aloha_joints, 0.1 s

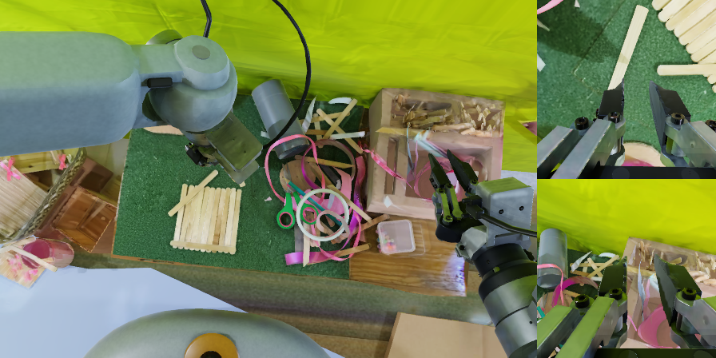R joints -97 40 60 138 59 -42 7, 430 -291 232, 83 21 -51, 26 -97 2, 21. L joints -33 -72 87 -86 -15 23 61, 454 16 36, 0 0 -100, -74 68 0, 19. Camera 272 -83 757, 20 2 -98, 10 -100 0
[-0.577, -1.259, 1.514, -1.496, -0.264, 0.397, 1.070, 0.21, -1.699, 0.702, 1.041, 2.405, 1.031, -0.727, 0.115, 0.22]

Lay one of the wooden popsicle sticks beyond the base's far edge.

[-0.561, -1.220, 1.485, -1.539, -0.320, 0.557, 1.040, 0.22, -1.642, 0.560, 0.924, 2.419, 1.179, -0.747, 0.307, 0.21]
